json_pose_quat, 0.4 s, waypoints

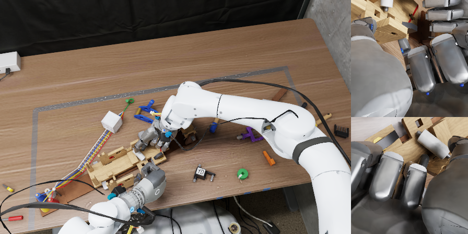R 491 116 72, -49 63 -60, -38 47 80, 35, tips -64 -140 233, -60 -184 233, -30 -145 134, -9 -147 131, 10 -154 122. L 408 110 78, 84 17 -52, 23 -97 4, 37, tips -63 145 225, -63 194 226, -30 153 127, -9 155 123, 10 161 115. Camera 47 80 1131, 46 -9 -88, -19 -98 0
{"right": {"position": [0.491, 0.116, 0.072], "rotation": [0.145, 0.295, -0.844, -0.423], "gripper": 0.035, "thumb": [-0.064, -0.140, 0.233], "index": [-0.060, -0.184, 0.233], "middle": [-0.030, -0.145, 0.134], "ring": [-0.009, -0.147, 0.131], "little": [0.010, -0.154, 0.122]}, "left": {"position": [0.408, 0.110, 0.078], "rotation": [0.038, -0.864, -0.110, -0.489], "gripper": 0.037, "thumb": [-0.063, 0.145, 0.225], "index": [-0.063, 0.194, 0.226], "middle": [-0.030, 0.153, 0.127], "ring": [-0.009, 0.155, 0.123], "little": [0.010, 0.161, 0.115]}}

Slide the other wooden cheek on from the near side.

{"right": {"position": [0.489, 0.117, 0.071], "rotation": [0.121, 0.314, -0.860, -0.385], "gripper": 0.038, "thumb": [-0.064, -0.141, 0.233]}, "left": {"position": [0.381, 0.112, 0.076], "rotation": [0.049, -0.858, -0.121, -0.498], "gripper": 0.000}}
